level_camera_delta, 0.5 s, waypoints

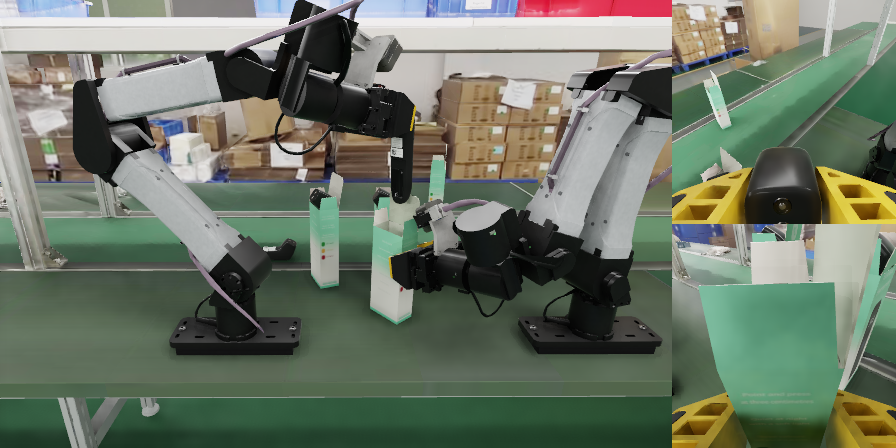R 113 300 648, -64 17 75, 76 -2 65, 39. L 90 72 650, 75 22 62, 64 -1 -77, 34. Camera 420, 0 35 94, 100 0 0

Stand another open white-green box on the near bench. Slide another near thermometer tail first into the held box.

R498501503500500500499 L497507503501500500466
